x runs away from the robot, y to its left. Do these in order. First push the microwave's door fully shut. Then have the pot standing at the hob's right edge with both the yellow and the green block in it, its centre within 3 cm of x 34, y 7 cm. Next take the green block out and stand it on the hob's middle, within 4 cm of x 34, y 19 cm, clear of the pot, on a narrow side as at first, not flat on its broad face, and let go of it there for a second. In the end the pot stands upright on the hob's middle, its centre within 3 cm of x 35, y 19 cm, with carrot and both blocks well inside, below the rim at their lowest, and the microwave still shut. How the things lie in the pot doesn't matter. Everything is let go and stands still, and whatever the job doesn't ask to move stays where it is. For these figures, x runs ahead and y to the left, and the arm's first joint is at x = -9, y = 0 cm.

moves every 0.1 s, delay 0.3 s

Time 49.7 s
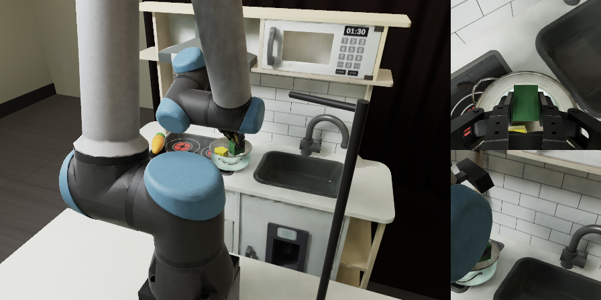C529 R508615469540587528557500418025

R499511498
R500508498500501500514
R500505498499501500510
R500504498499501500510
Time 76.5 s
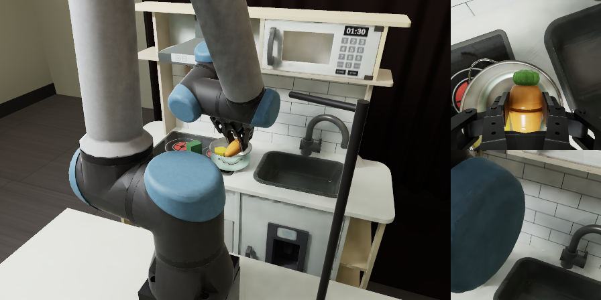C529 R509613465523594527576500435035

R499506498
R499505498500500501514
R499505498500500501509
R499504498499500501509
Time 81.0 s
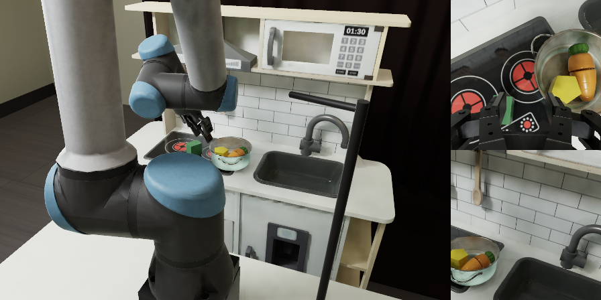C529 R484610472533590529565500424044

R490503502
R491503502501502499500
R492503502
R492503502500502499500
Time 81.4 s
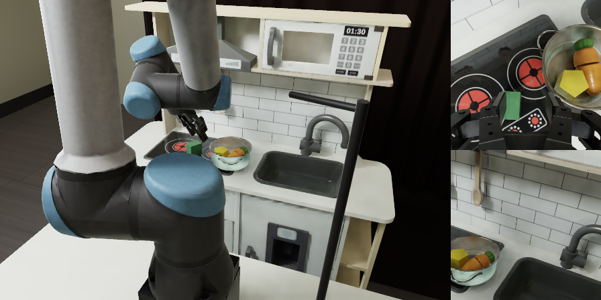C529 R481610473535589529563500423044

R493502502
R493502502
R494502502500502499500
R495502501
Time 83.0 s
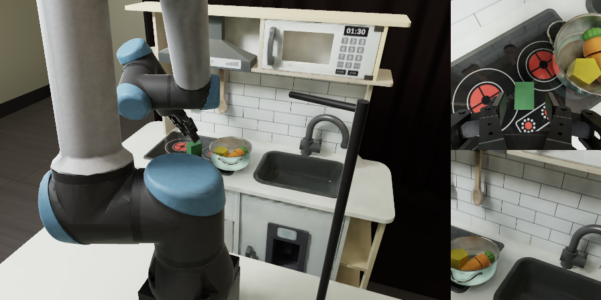C529 R475611475538588529560500420044

hold
hold
hold
hold
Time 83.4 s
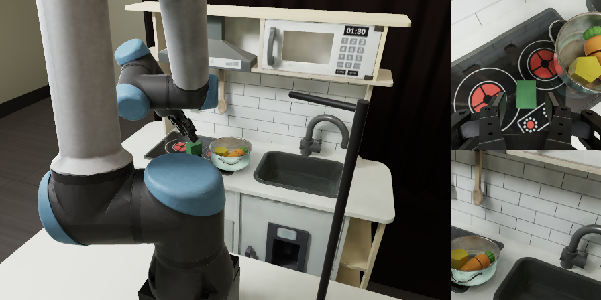C529 R474611475539587529559500419044

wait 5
R504504503501502500500
R507508505
R510512507500504500500
R510516507500503500500
R509519506500503500500
R507520505
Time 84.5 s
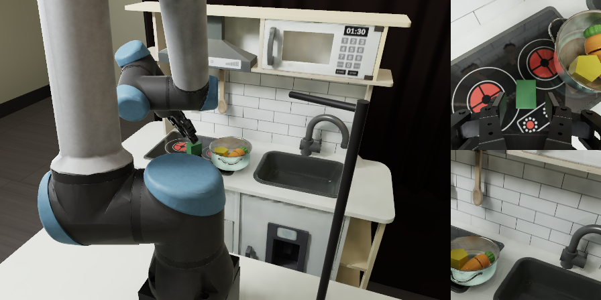C529 R475613475539587528559500419044

R505517504501502500491
R503513502501501500491
R502508501501501500460
R502505500500501500460
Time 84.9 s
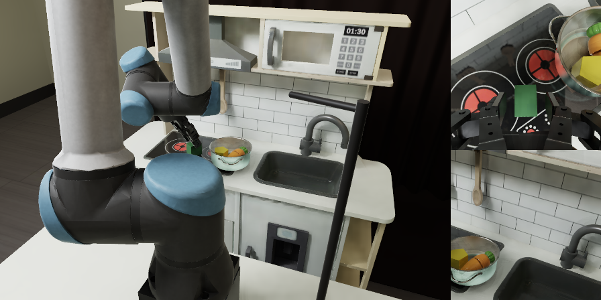C529 R477616476540588527557500418044

R502503500500501500463
R502502499500500500465
R501501499500500500476
R501501499500500500475
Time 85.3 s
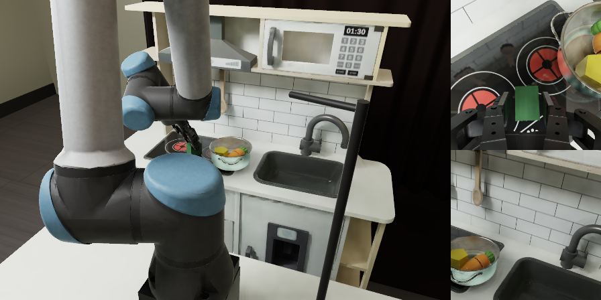C529 R477619477540587527556500417029

R501501499500500500475
hold
hold
hold
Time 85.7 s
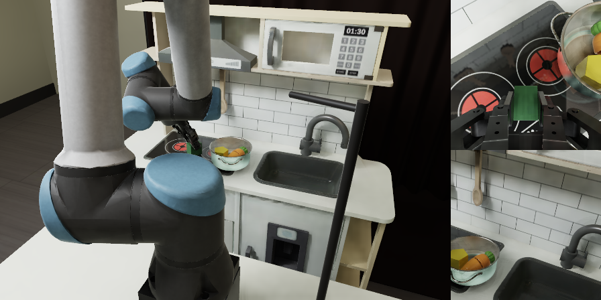C529 R477619477540587528556500417024

hold
R500496499
R500490499
R502479498
R505468499501499499490
R514457499502497498490
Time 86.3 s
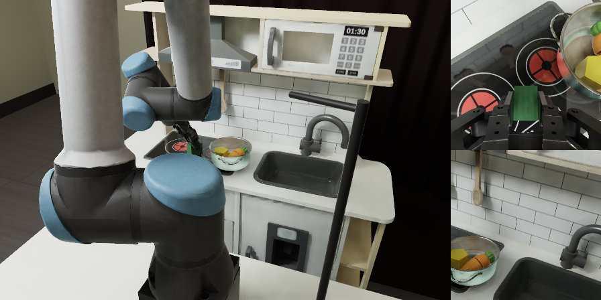C529 R478619477540587528556500417024

R522450499503496498490
R526456498503496498490
R527466496503496498490
R525475495502496498490
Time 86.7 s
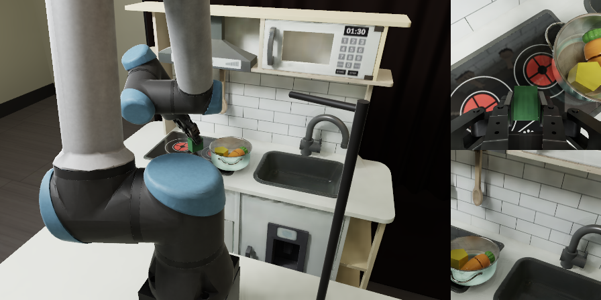C529 R479613477541587528557500418024

R524482495502497498490
R519487496502497499490
R519491497
R519494497
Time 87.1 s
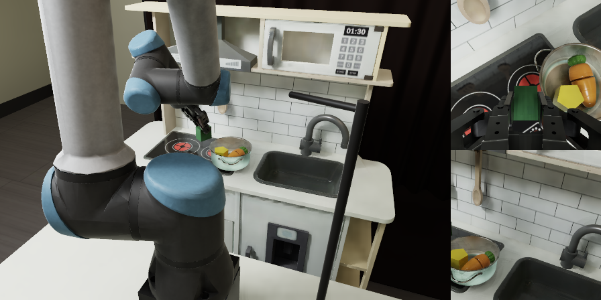C529 R485605476541586531559500419024

R519496496
R519496496501498499490
R518497496
R517497497
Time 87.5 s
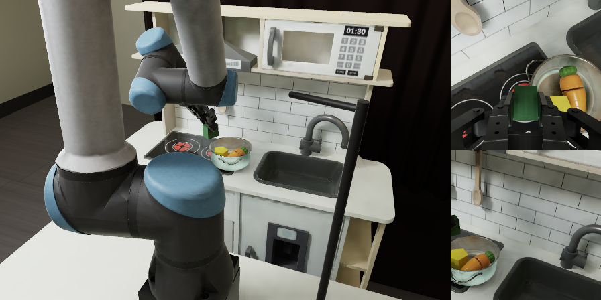C529 R490603475541585532561501421024

R515497497
R514497498
R512497498
R511497498
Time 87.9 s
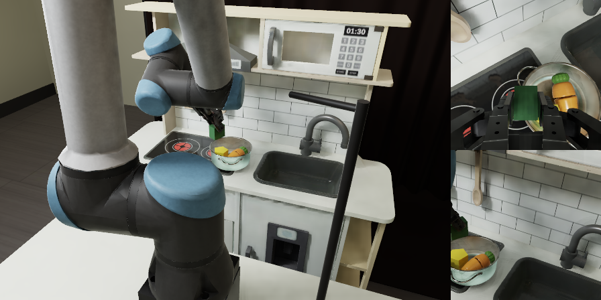C529 R495603474541585533562500421024

R510498498
R509498499501499500490
R508498499
R507498499
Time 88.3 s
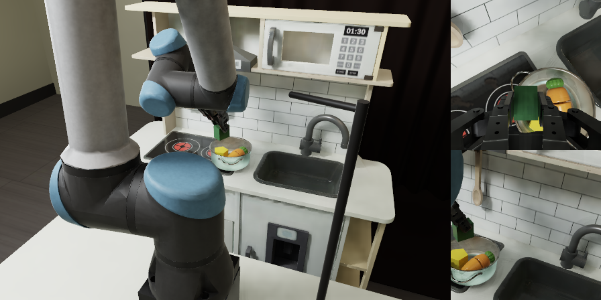C529 R498603473541585533562500422024

R506498500
R506498500
R505498500
R505498500
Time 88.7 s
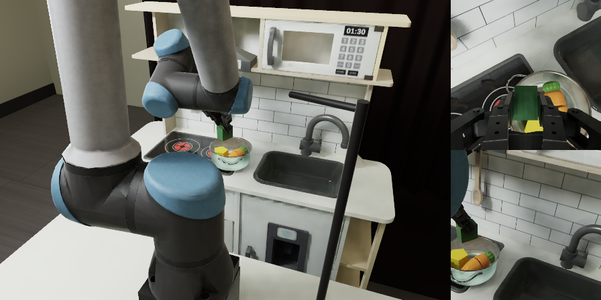C529 R500603473541585533563500422024

R504498500500499500490
R504498500
R504498500
R504498499
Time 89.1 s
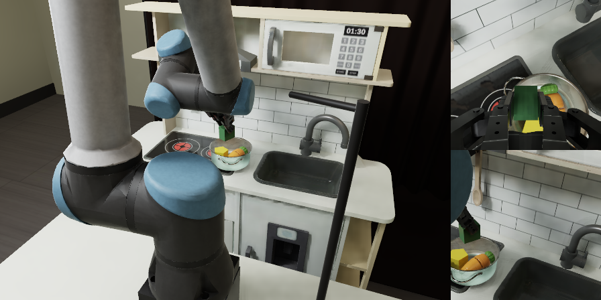C529 R501603473541585534563501422024

R504498499
R504498499
R504498500
R504498500
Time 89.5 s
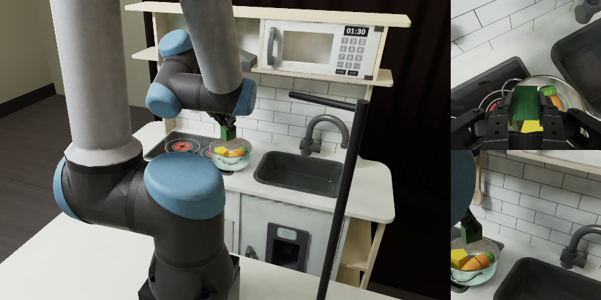C529 R502603472541585533563500423024

R503498500
R502498500
R501498500
R501498500
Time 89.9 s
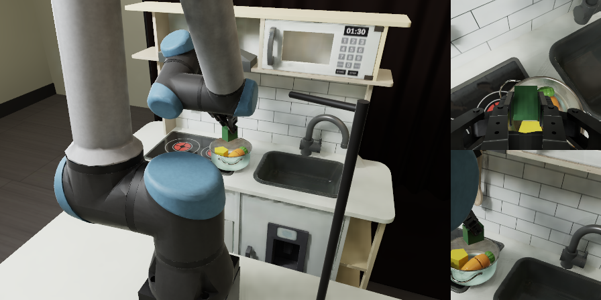C529 R503603472541585533563500423024

hold
hold
hold
hold
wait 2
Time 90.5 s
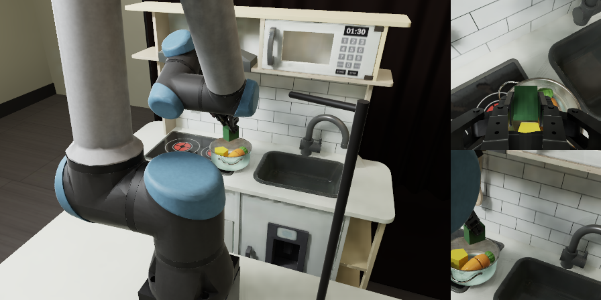C529 R504603472541585534563500423024

hold
R500505500499500500490
R500509500498500501490
R500513500498500502490
R500515500497499503490
R500515501497499503490
R500514500497499503490
R500511500498500502490
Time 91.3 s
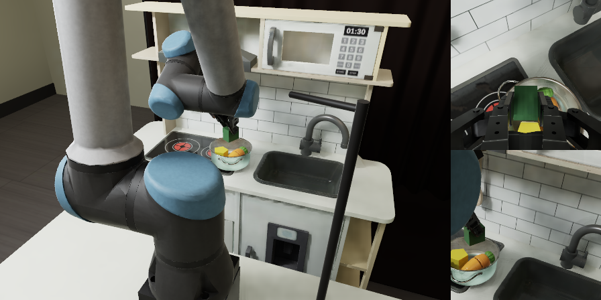C529 R504604472540585533563500423024

R500510501
R500510501
R500510501
R500510501
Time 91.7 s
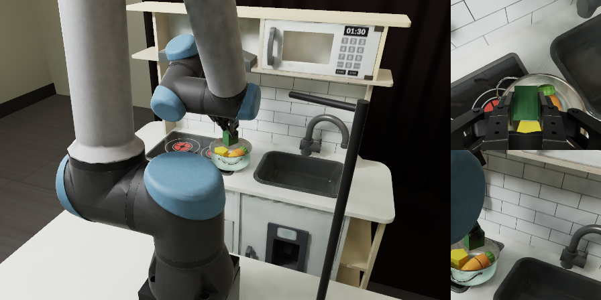C529 R504607472538587532564500423024

R500509500
R500509500
R500508500
R500508500
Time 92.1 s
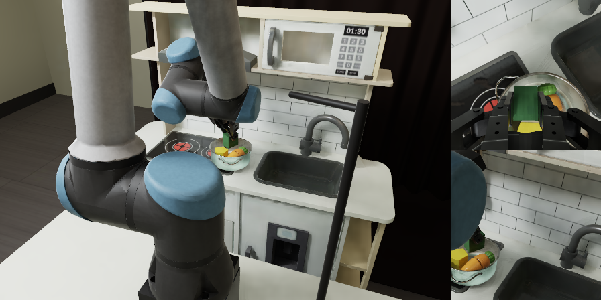C529 R504609472538587532564500423024

R500508500
R500507500
R500507499
R500507499
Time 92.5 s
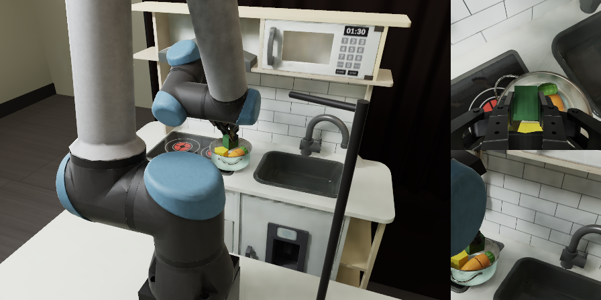C529 R504610472538587532564500423024

R500507499
R500507499
R500507500
R500506500
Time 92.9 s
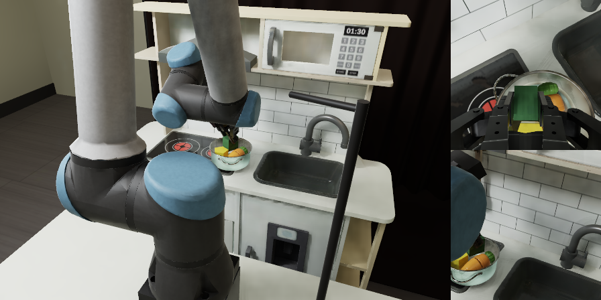C529 R504611472538587532564500423024

R500506500
R500506499
R500506499
R500505499499500501514
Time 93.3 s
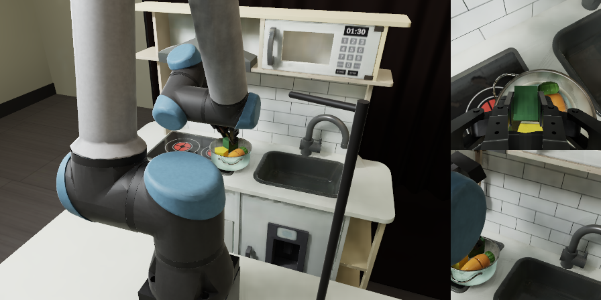C529 R504613472538587532564500423024

R500504499499500501510
R500503499499500500510
R500503499499500500510
R500502500499500500508
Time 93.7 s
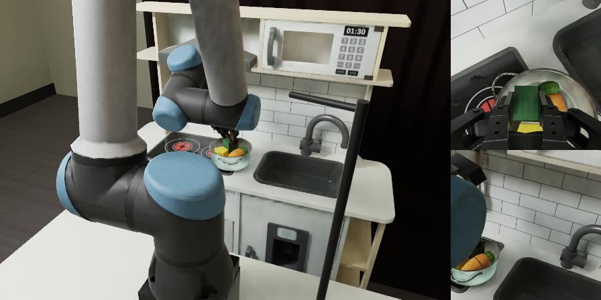C529 R504613472538587532564500423024

R500502500
hold
hold
hold
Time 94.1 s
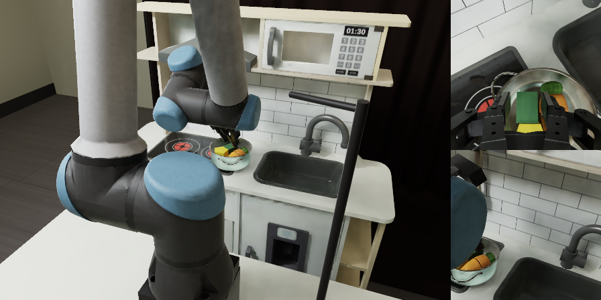C529 R504614472538587531564500423035

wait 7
R500489498501498500500
R500478496501496500500
R503474493500485500500
R507474489498474500500
R511482487496463501500
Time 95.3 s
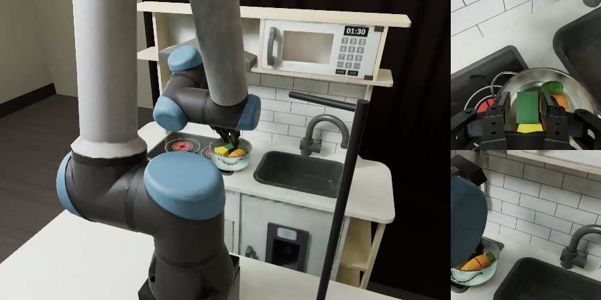C529 R504614472537587531564500423035

R514489486495455501500
R516496485494450501500
R517500486493448500500
R516503485493447499500
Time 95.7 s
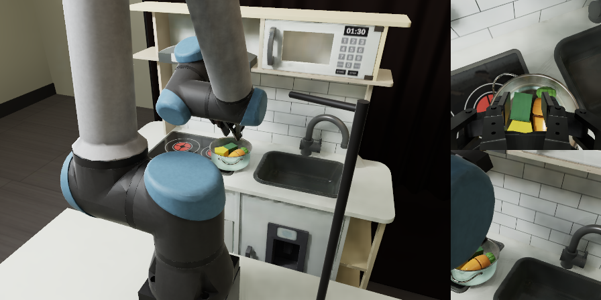C529 R506608470531588536577499436035

R516504485494446499500
R515505484494446498500
R515504484495446497500
R516502484496446496500
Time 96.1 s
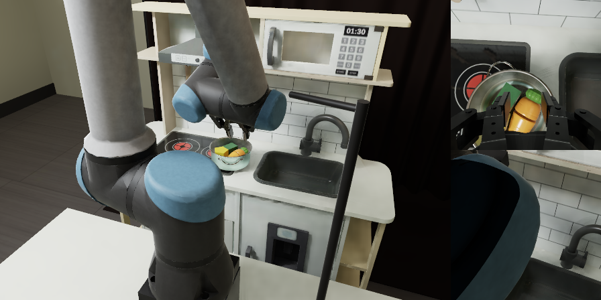C529 R509607468516590540595497468035

R517501484497446496500
R518499485498446496500
R519498486498446496500
R519499486499446496500
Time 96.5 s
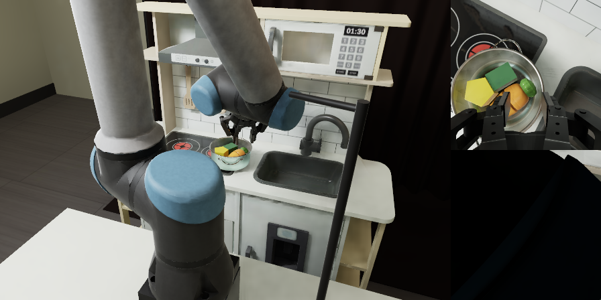C529 R513609463498593538598494519035

R519500486499446495500
R517501487500451496500
R516502488500456496500
R511502492500469497500
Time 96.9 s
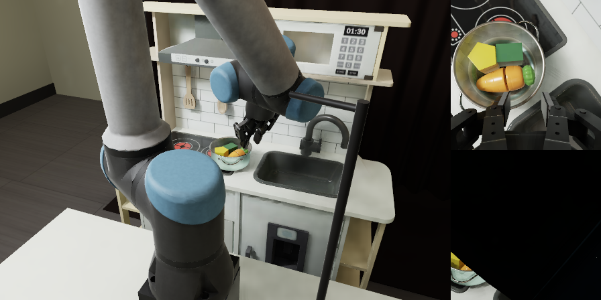C529 R517609460485594532579492560035

R508502494500480498500
R504501497500489499500
R503501498500495500500
R502501499
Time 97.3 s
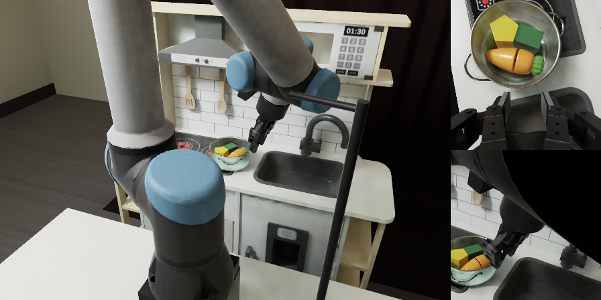C529 R521609457478594525552490585035

hold
hold
hold
hold
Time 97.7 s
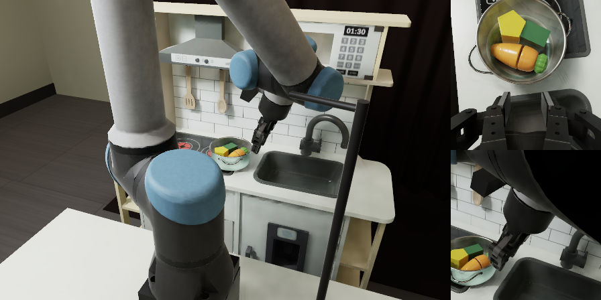C529 R522609456477595523546489588035

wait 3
R499505500
R498511500
R498517500
R498517500
R497519500
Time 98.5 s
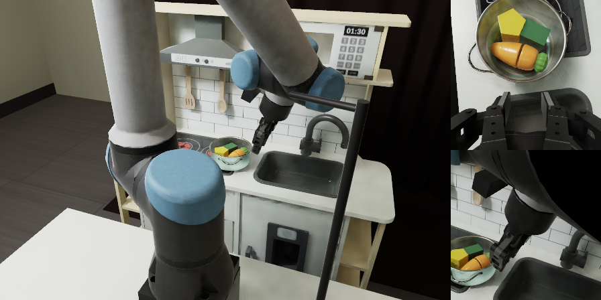C529 R522610456477594523546490588035

R496521500
R495523500
R494524500
R495519500
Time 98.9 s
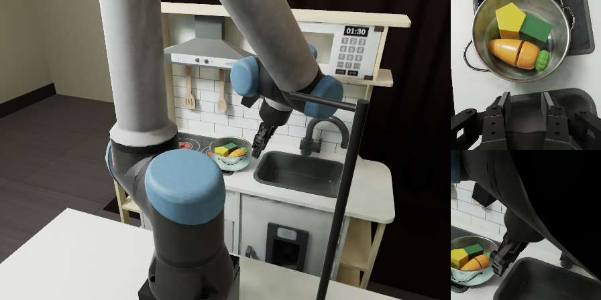C529 R522614456477594523546489588035

R492517502
R490516503
R485512506
R482509507
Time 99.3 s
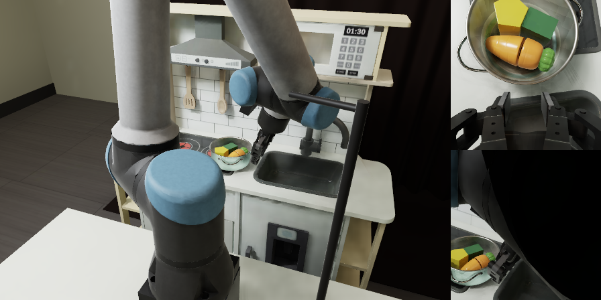C529 R521619457477594523546489588035

R483506506
R482503507
R481502508
R479501509
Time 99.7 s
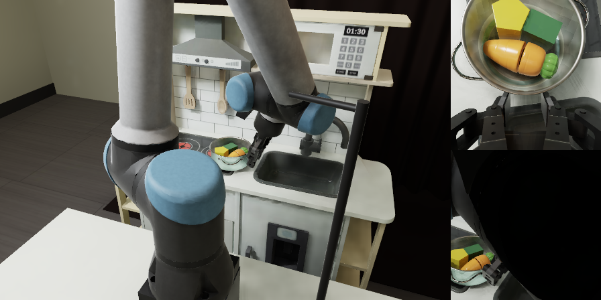C529 R519621458477595523546489588035

R477501510
R476501510
R476501510
R476501510
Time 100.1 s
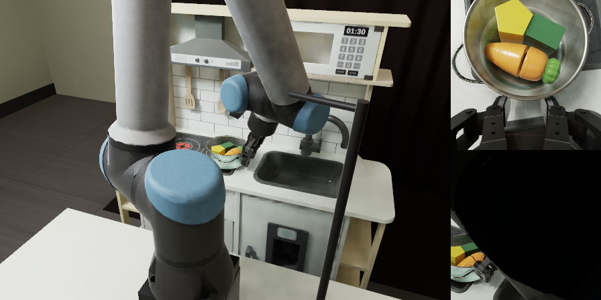C529 R515622460477595523546489588035

R475501510
R480501508
R480501508
R480501508
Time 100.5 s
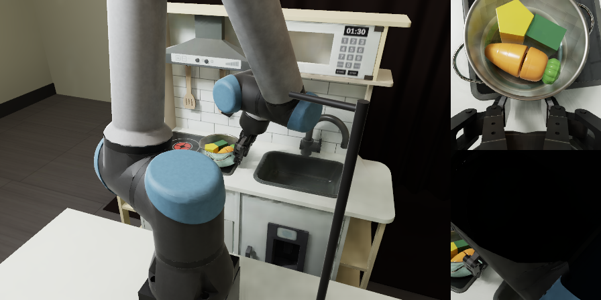C529 R510622463477595523546489588035

R479501509
R478501510
R483501508
R482500509
